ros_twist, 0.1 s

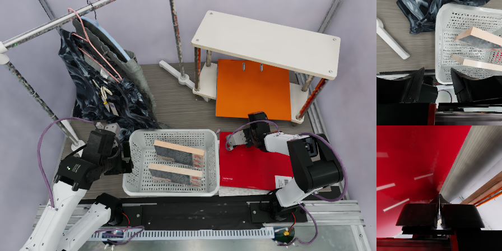R 348 -283 12, 59 1 -81, 78 26 57, 0. L 143 256 170, 55 -9 -83, -1 -99 11, 72. Camera -175 4 961, 51 2 -86, -2 -100 -3

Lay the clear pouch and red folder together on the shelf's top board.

right_twist: {linear: {x: -0.093, y: 0.000, z: -0.009}, angular: {x: 0.00, y: 0.00, z: 0.00}}
right_gripper: {position: 0.000}
left_twist: {linear: {x: 0.000, y: 0.000, z: 0.000}, angular: {x: 0.00, y: 0.00, z: 0.00}}
left_gripper: {position: 0.072}
